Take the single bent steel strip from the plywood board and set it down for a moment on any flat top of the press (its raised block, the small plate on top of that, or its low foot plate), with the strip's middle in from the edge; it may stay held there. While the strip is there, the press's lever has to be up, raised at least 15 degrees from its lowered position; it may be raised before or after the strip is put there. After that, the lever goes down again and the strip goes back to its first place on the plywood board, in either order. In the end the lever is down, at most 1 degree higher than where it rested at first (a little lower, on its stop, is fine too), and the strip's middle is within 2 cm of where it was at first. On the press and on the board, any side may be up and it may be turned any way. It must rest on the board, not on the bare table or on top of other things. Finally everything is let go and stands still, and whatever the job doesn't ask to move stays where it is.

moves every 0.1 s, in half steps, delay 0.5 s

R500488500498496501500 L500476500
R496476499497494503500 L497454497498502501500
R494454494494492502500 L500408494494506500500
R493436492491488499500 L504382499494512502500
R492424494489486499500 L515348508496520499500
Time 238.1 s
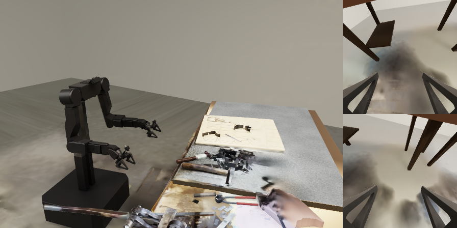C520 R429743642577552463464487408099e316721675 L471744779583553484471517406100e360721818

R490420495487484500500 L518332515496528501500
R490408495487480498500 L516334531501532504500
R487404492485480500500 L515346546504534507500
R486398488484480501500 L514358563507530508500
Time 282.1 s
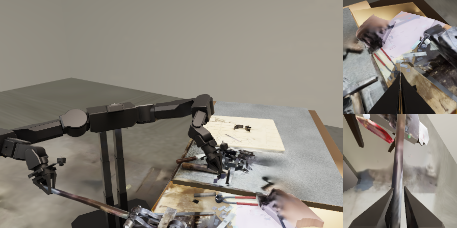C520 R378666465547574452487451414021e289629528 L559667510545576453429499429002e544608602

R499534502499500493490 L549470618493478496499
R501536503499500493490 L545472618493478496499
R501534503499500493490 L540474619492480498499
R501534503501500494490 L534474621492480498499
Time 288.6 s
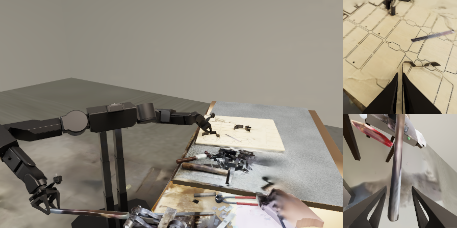C520 R376687467562558447473452417056e289623530 L570692679562576519531499405016e475661703

R508474520 L497466483503508499505
R509484509 L501480485503506499500
R509494504 L500490487
R507494504 L503490486503506499500
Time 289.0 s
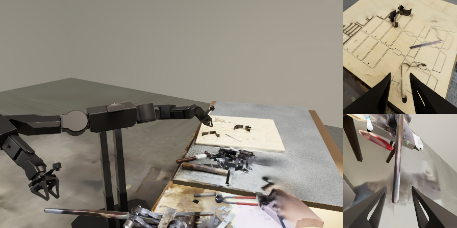C520 R375675473562557446473451417056e287614537 L569678678563575519531498405046e475655704

R509494504 L501490485503506499500
R507494504 L500490487
R507494504 L501492489
R505496503 L501494494
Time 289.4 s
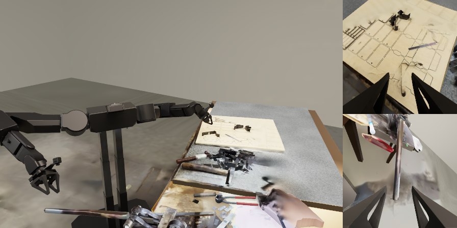C520 R375672475562557446473451417056e287612540 L568675678563575519531498405050e475653705

R504498502 L502496496
hold
hold
hold
hold
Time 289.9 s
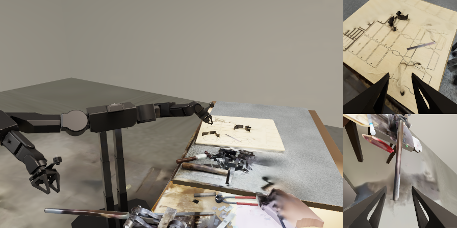C520 R375672475562557446473451417056e287612540 L568674676564575518529499404050e476652705

hold
hold
hold
hold
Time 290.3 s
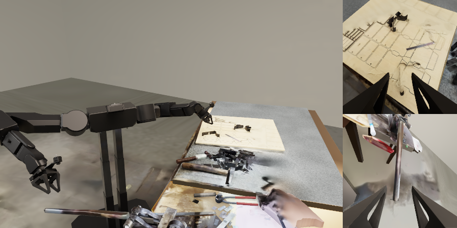C520 R375672475563556446473451417056e287612540 L569674676564575518528499404050e476652705

hold
hold
hold
hold
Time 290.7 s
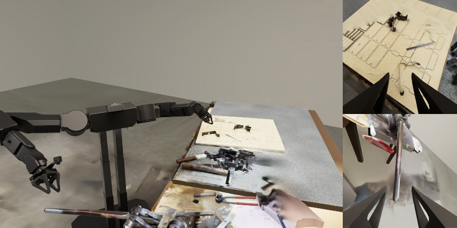C520 R375671475563556446473451417056e287612540 L569674676564575518528499404050e476652705

hold
hold
hold
hold
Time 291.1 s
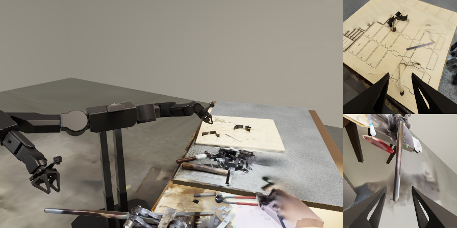C520 R375671475563556446473451417056e287612540 L569674676564575518528499404050e476652705

done
